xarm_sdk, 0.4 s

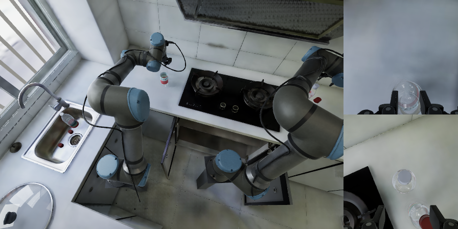R 398 -914 322, 26 -26 -93, -71 -71 0, 60. L 695 17 218, 37 -6 -93, -15 -99 0, 31. Camera -192 -27 1075, 49 0 -87, -4 -100 -2
right.set_servo_cartesian([398.0, -914.2, 321.6, -179.9, -21.4, -45.1])
right.set_gripper_position(585)
left.set_servo_cartesian([694.9, 16.6, 217.8, 179.9, -22.2, -8.6])
left.set_gripper_position(299)

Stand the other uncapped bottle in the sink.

right.set_gripper_position(579)
left.set_servo_cartesian([694.3, 16.5, 221.1, 179.8, -22.1, -8.5])
left.set_gripper_position(4)
